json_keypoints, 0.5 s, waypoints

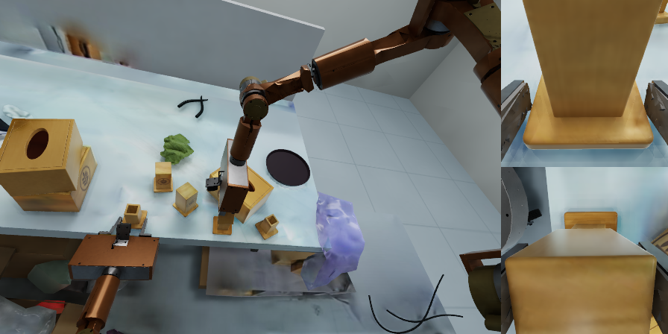R 608 -208 112, -11 9 -99, 93 -35 -14, 42. L 660 7 16, 88 -31 -37, -33 -94 0, 54. Base. Head -27 53. Camera 332 -19 642, 52 -43 -74, -38 -89 25
{"right": {"points": [621.5, -218.0, 231.0, 579.2, -196.8, 116.5, 636.7, -218.5, 108.0]}, "left": {"points": [554.9, 44.6, 60.6, 647.8, -27.4, 16.4, 672.3, 42.0, 16.2]}, "base": [0.0, 0.0, 0.000], "head": [-0.476, 0.919]}

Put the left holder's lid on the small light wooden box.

{"right": {"points": [616.6, -219.8, 229.0, 578.2, -198.4, 113.7, 632.0, -218.4, 106.6]}, "left": {"points": [555.0, 44.6, 60.6, 648.0, -26.7, 16.4, 672.1, 41.1, 16.2]}, "head": [-0.475, 0.919]}
